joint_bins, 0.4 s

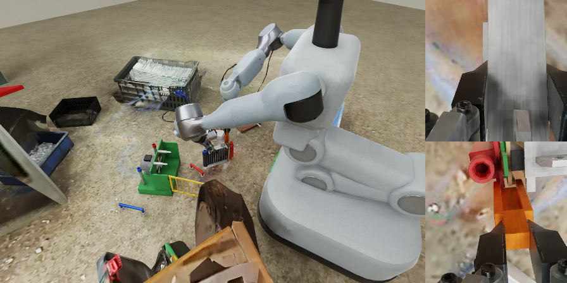R joints 6 53 -77 102 -16 -21 -62, 355 -107 187, 2 1 -100, 63 77 2, 14. L joints -3 -74 88 -55 -28 -16 50, 382 -21 107, -35 -43 -83, -78 63 0, 29. Camera -36 773 1090, 34 -62 -71, -88 -48 0

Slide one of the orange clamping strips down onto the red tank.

134 122 131 135 129 129 124 0 128 128 128 129 128 128 128 0
